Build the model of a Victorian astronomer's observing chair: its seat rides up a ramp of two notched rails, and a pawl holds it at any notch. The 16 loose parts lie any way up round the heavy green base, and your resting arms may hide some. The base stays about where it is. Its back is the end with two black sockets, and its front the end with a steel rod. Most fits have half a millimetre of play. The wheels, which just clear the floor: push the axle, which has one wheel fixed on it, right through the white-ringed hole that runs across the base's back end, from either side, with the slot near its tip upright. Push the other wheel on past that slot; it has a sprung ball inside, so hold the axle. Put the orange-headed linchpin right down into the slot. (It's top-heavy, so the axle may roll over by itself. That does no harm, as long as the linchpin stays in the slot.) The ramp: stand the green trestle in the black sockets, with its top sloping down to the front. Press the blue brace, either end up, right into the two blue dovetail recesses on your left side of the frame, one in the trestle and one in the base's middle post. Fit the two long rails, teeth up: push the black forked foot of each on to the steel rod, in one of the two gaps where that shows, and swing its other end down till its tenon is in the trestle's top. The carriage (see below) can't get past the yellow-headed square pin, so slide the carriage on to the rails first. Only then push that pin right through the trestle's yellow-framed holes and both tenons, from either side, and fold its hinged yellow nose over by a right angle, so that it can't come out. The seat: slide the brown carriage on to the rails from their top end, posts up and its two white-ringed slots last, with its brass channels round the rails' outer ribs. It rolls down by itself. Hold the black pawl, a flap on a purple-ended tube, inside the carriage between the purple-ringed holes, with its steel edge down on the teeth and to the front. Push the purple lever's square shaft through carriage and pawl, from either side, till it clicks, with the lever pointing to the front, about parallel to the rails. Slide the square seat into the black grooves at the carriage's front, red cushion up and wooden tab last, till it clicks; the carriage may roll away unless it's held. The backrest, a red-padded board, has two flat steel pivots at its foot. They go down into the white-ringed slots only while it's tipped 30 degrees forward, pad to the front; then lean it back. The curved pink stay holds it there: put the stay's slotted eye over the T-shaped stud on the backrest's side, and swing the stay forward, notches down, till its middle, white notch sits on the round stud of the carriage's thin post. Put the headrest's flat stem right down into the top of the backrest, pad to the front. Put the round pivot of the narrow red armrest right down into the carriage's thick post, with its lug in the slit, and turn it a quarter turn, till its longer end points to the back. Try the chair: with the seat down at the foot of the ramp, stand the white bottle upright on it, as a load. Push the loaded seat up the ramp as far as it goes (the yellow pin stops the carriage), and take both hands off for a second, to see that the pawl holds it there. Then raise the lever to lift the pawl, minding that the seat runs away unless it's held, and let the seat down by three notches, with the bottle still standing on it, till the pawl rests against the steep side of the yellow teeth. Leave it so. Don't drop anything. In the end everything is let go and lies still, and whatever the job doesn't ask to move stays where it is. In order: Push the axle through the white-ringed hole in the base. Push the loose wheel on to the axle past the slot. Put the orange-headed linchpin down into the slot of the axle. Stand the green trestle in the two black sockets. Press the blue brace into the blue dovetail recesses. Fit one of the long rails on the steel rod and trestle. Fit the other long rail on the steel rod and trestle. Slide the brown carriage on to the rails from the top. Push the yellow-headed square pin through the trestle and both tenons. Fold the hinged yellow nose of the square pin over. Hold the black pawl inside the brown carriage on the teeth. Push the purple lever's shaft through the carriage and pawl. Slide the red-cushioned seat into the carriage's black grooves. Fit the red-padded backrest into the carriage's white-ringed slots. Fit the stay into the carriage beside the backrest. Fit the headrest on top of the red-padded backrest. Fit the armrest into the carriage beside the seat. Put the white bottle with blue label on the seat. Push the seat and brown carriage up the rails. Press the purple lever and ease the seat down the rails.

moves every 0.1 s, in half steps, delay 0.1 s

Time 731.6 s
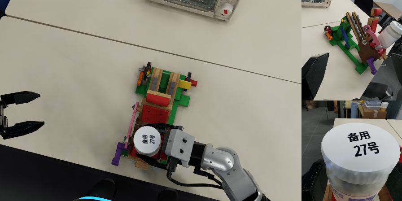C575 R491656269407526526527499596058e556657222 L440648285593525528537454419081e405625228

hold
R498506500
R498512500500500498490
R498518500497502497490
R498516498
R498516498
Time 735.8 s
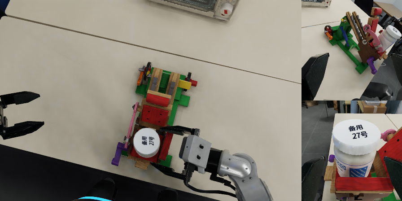C575 R501656266408528528529499596059e558654213 L440648285593525528537454419081e405625228

R558476503517512494468
R546480522526516490487
R542492533532520487500
R544496541537524483500
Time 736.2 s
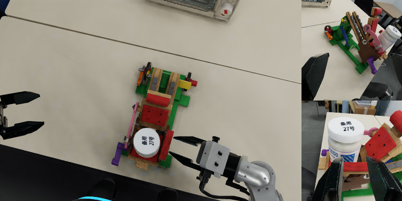C575 R509654268412528539536486592027e559653208 L440648285593525528537454419081e405625228

R545496543537526481500
R542496542537526481500
R541494538537524481500
R540494534538522479500
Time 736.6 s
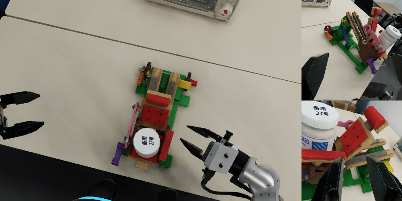C575 R516655275422526557547463580027e558656206 L440648285593525528537454419081e405625228

R540492532538522479500
R537490527540520479500
R533490521540518477500
R530490516540516477500
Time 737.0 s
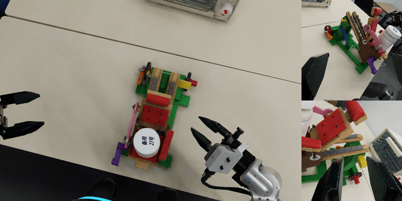C575 R522654280433520571550441564027e556660204 L440648285593525528537454419081e405625228

R525488511539514475500
R520490506539512475500
R513490501539510475500
R503492493539504475500
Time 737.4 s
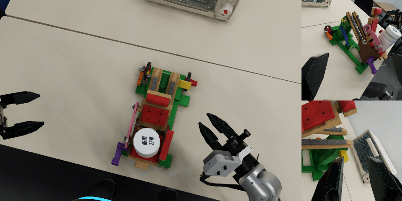C575 R525653281441511580544421544027e553664202 L440648285593525528537454419081e405625228

R497494486539502475500
R487500478539496475500
R477504472539492473500
R467510464537488473500
